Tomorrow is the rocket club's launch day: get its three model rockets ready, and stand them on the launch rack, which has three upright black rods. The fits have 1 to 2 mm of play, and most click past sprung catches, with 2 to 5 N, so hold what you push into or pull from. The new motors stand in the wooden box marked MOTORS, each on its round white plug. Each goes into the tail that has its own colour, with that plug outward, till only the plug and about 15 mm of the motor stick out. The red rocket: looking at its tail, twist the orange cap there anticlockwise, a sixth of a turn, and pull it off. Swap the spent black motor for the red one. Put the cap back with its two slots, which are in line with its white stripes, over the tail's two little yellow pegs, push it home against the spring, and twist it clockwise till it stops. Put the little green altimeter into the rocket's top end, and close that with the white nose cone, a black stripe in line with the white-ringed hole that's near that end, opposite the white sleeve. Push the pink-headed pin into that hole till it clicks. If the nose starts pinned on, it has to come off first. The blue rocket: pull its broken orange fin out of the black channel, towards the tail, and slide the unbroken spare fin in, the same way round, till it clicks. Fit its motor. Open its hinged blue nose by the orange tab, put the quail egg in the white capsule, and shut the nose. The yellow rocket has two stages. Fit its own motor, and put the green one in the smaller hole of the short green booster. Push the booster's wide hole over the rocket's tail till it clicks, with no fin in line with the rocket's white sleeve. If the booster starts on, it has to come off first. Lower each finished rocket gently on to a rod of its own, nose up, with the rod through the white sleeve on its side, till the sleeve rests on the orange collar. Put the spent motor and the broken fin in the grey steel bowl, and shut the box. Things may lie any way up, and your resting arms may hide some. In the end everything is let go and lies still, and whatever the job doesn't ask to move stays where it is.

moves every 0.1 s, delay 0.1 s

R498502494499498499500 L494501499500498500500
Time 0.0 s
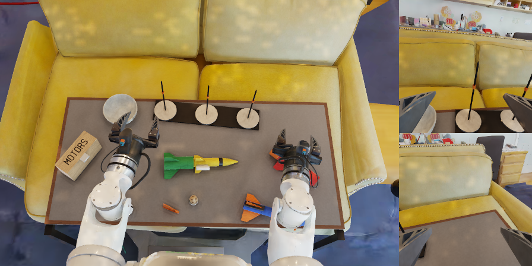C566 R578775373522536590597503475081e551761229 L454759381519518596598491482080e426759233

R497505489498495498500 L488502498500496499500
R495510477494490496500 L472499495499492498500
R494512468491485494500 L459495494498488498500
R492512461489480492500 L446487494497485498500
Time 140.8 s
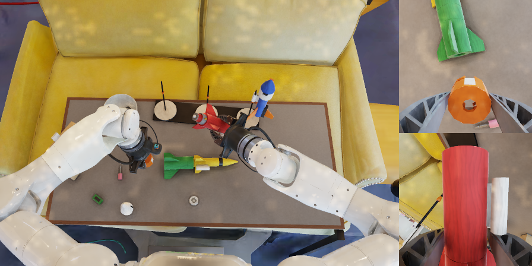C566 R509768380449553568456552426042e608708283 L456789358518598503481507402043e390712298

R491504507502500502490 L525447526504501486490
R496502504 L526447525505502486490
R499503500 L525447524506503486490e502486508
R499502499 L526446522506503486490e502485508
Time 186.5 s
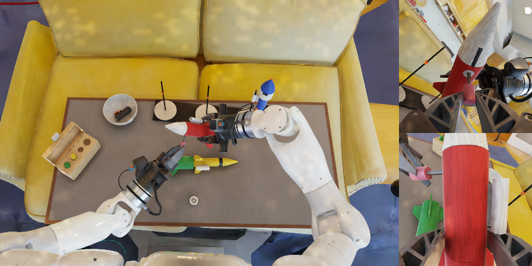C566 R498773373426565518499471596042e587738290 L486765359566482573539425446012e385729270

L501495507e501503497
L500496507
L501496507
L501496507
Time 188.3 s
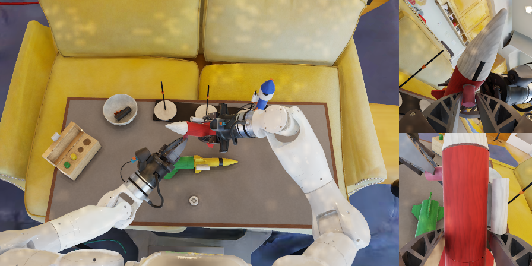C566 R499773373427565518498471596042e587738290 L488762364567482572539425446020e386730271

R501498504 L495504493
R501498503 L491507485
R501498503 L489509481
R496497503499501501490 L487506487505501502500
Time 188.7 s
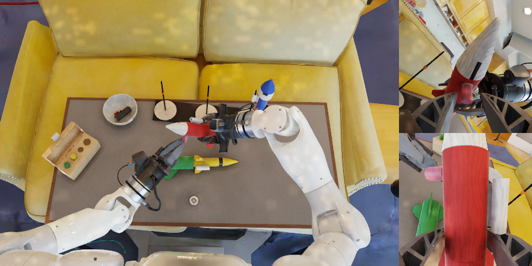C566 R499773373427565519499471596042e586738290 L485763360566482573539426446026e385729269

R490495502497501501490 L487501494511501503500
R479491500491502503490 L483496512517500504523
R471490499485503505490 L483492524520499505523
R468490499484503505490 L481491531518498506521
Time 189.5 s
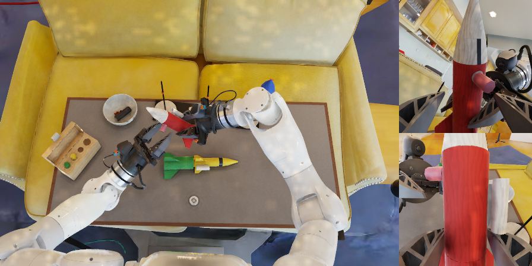C566 R482767373421561506507500600042e575738300 L474758371569462562544454423058e391736272

R497498500 L499501502
Re503496502
hold
hold
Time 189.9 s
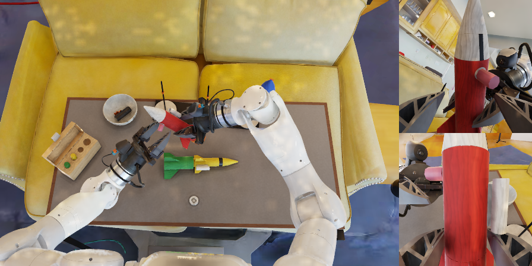C566 R480767373420560505507501600042e574737301 L473759371569461562545455422058e391737273

hold
hold
hold
hold
hold
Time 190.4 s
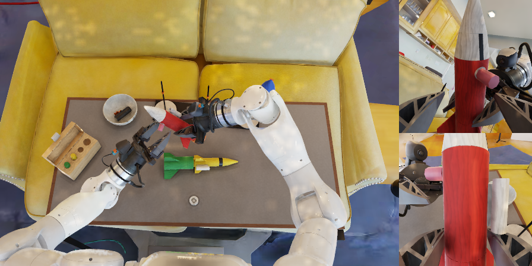C566 R481767373421561505507501600042e574737301 L473759371569461562545455422058e391737273

hold
L503499503
L506497506500501501500
L509496506
L509496506
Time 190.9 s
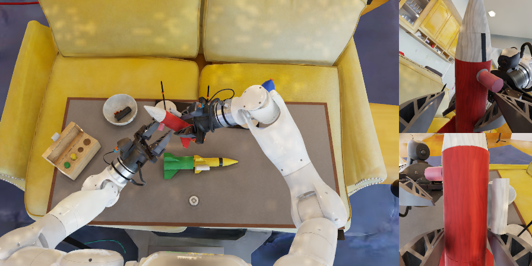C566 R481767373421561505507501600042e574737301 L474758373569462562545456422058e392737274

L509497504
L507497503
L505498502
L505498503
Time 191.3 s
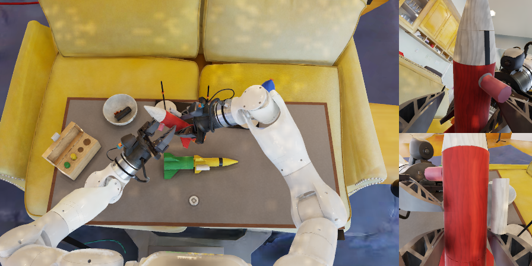C566 R481767373421561505507501600042e574737301 L477757375569462562545456422058e393738275

L506497503
L506497503
L505498501
L503500500500501501460
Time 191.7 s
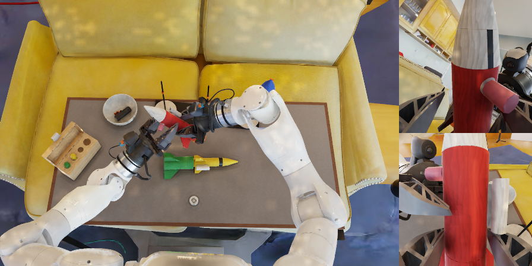C566 R481767373421561505507501600042e574737301 L478756377569462562545456422058e393738276

L502500499500501501460
L500500499500500501460e501503496
L499501500500500500460e501503496
L499501500500500500460
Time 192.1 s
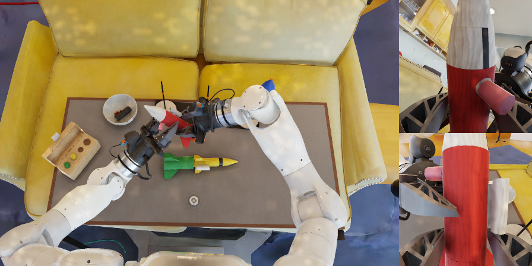C566 R481767373421561505508501600042e574737301 L479755377570462561544456422041e393738276

L499501500500500500460
hold
hold
hold
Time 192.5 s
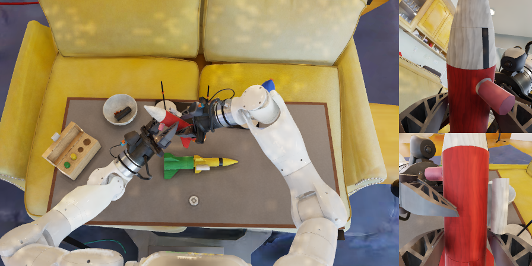C566 R481767373421561505507501600042e574737301 L479755377570462561544456422042e394739276

hold
R500500500500500500514
R500500500500500500514
R500500500500500500512
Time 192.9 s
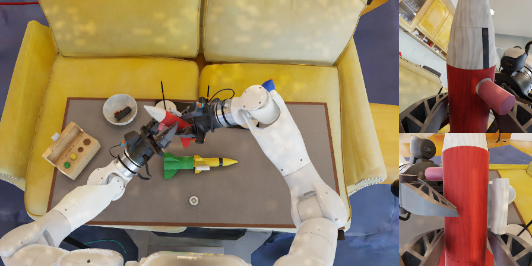C566 R481767373421561505507501600048e574737301 L479756377570462561544456422042e394739276

L502497499
L502497499
L502498499
L501498499
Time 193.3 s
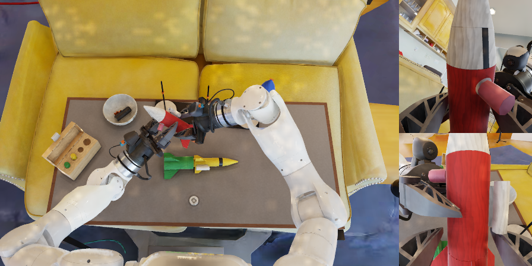C566 R480767373421561505507501600055e574737301 L479756377570463561545456422042e394739276

R504498500
R508494500
R515489500
R519485499
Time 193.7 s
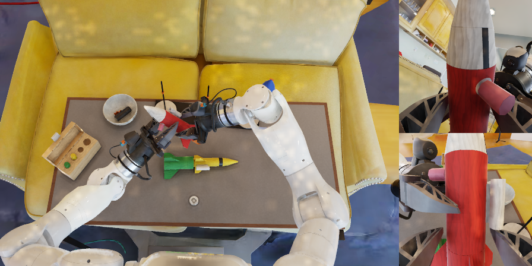C566 R483765373421561505507501600055e576736301 L479756377570462561544456422042e394739276

R523486500501499498500
R524488499501499497500
R526508499501498494500e518485500 L498498498500498503490
R528529499500496492500e515486500 L496496495499496505490
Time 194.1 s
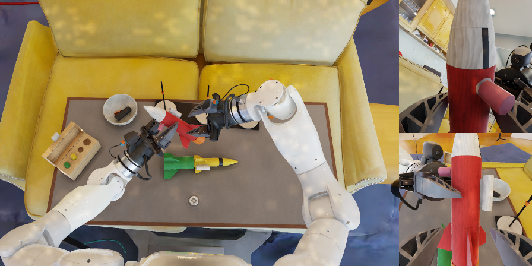C566 R492761372423563505506500600055e581733300 L479755377570463561545456422042e393738275

R530546496499496490493 L494492498498493510490
R531552493499496490493 L493489503497491514490
R531555488498496491492 L490482515496488518490
R532556486497497492495 L490481525496486522490
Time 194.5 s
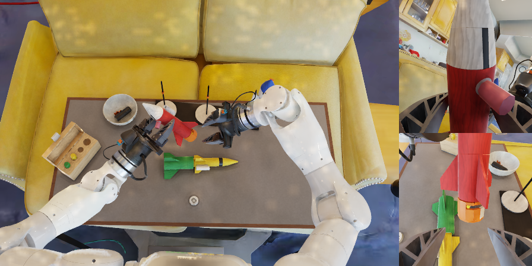C566 R504778371431572501500499600048e586730299 L475753379567478571562463431042e386728273

R533553485497497493500e510500491 L490479534497486523490
R533551484498497493500e510499492 L490481540496485523490
R529542486498497494500 L490487541497485522490
R524535487498498496500 L492492539498487520490e511514518
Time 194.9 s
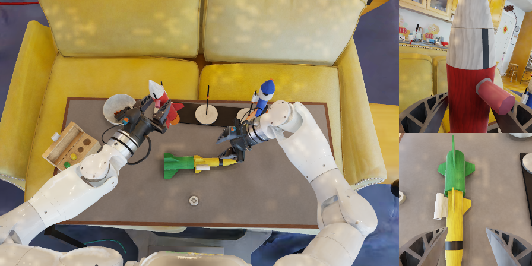C566 R515796366438578496495501600044e588730296 L471749392554502584583482447042e381719274

R517524491498499498500 L496505532499492513490e514520517
R512516493 L496510527500495506490
R505508496 L494516520499497503490
R502505497e503495501 L497512514
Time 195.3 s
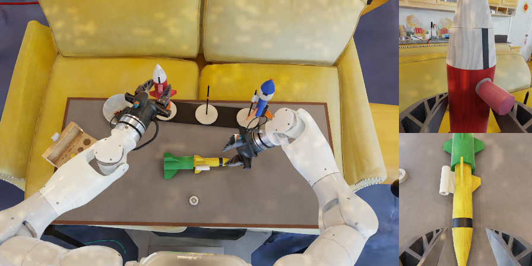C566 R522805362440580494493503600044e589731294 L469751406541513590591500458042e386725281

R501503497e503494502 L498506508
R502501499 L499502503
hold
hold
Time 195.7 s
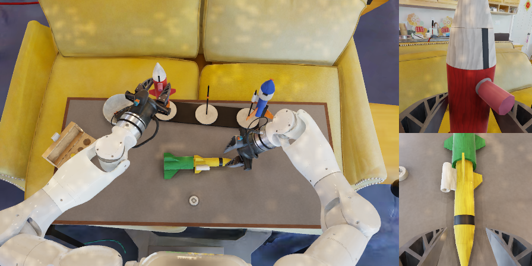C566 R523806362441580493494503600044e590730294 L468753409541513590591500459042e388727282

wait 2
L501502501
L501505500
L500507500
L500509500
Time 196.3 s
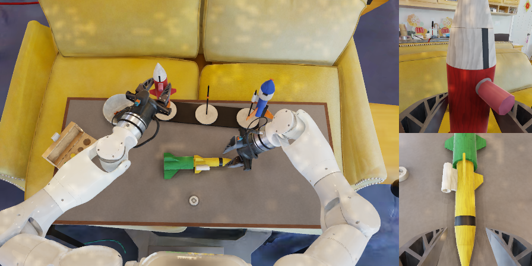C566 R523806362441580493493504600044e590730294 L469754409541513590591501459042e388727283

L500507499
L500507499
L500507499
L500510499
